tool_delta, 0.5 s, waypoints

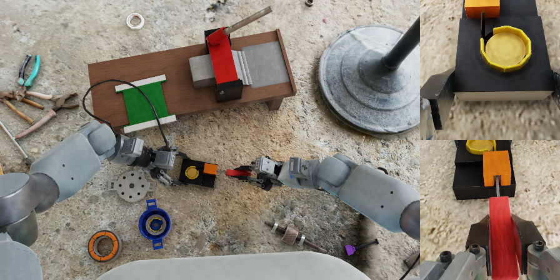R 71 1165 259, -82 56 13, 16 0 99, 18. L -64 1182 266, 75 65 -12, -17 1 -99, 70. Camera 1197, 0 96 29, 100 0 0

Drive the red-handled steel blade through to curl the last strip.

R480501475499498500482 L494506502499498499459
